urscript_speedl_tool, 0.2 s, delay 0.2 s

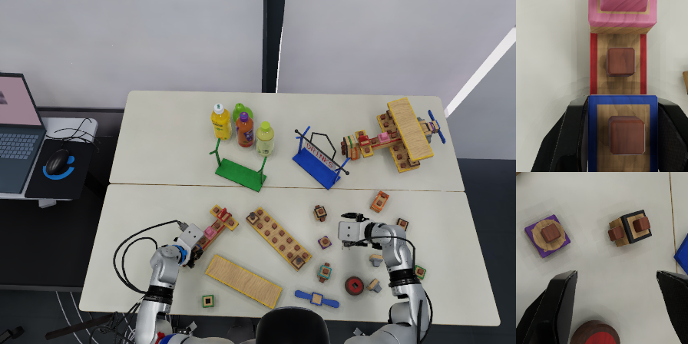R 233 962 299, -50 77 40, 8 -42 90, 54. L -198 1021 251, 33 87 38, 77 -1 -64, 31. Camera 1048, -1 90 44, 100 2 0

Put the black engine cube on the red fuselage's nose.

speedl(in_tool([0.014, 0.019, 0.009, 0.10, -0.13, -0.68]), a=5) # right
rq_move(88) # right
speedl(in_tool([0.000, 0.000, 0.000, 0.00, 0.00, 0.00]), a=5) # left
rq_move(203) # left
